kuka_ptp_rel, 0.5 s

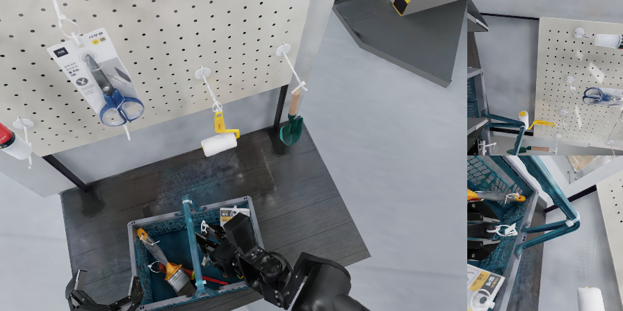R joints 2 -24 30 -106 -40 31 -13, 455 -47 153, 72 45 -52, 37 -89 -25, 23. L joints 18 7 -4 -92 12 -18 -24, 450 153 222, 89 -44 4, -45 -89 10, 107. Camera 278 -50 959, 39 -15 -91, -36 -93 0

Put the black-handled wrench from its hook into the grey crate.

R: PTP_REL {A1 -3.14, A2 1.70, A3 1.43, A4 2.50, A5 0.49, A6 3.64, A7 -1.83}
R: GRIP(0.0)
